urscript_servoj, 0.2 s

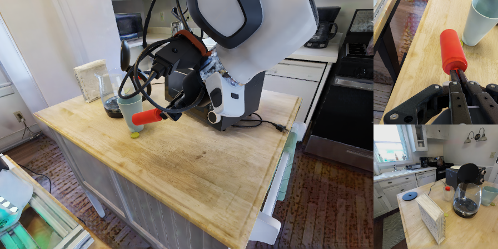R joints -9 34 -53 -106 40 76 1, 344 -290 164, -4 75 -66, 98 17 12, 5. Camera 33 -565 399, 69 47 -55, 54 -84 -4
servoj([-0.1531, 0.5863, -0.9176, -1.8454, 0.7026, 1.3339, 0.0212])
rq_move(241)

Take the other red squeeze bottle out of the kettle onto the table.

servoj([-0.3289, 0.7719, -0.8518, -1.6651, 0.7550, 1.2163, 0.0223])
rq_move(254)
